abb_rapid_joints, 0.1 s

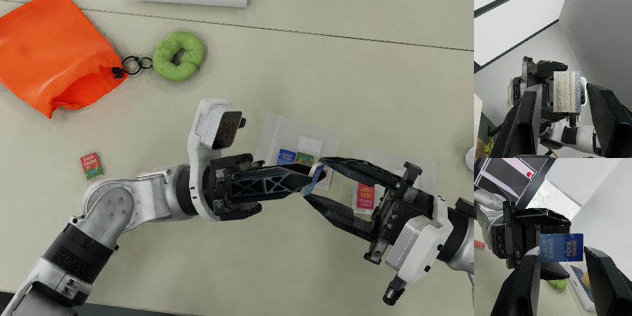R joints -21 -52 26 3 37 -44 49, 251 -56 187, 15 98 14, 77 -21 61, 31. L joints -25 17 -14 5 -83 44 -48, 255 -41 189, 13 -85 51, -51 38 77, 34. Camera 65 -17 689, 36 8 -93, 22 -98 0
T_ROB_R: MoveAbsJ [-21.3,-51.9,25.7,3.4,37.0,-43.6,48.9], vmax, fine, tool0;
T_ROB_R: g_MoveTo 30.7;
T_ROB_L: MoveAbsJ [-25.2,16.6,-13.8,4.7,-83.5,43.9,-48.1], vmax, fine, tool0;
T_ROB_L: g_MoveTo 34.1;

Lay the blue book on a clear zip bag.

T_ROB_R: MoveAbsJ [-21.2,-51.9,25.7,3.4,37.0,-43.6,48.7], vmax, fine, tool0;
T_ROB_R: g_MoveTo 22.2;
T_ROB_L: MoveAbsJ [-25.1,16.6,-13.8,4.7,-83.5,43.7,-48.1], vmax, fine, tool0;
T_ROB_L: g_MoveTo 34.9;
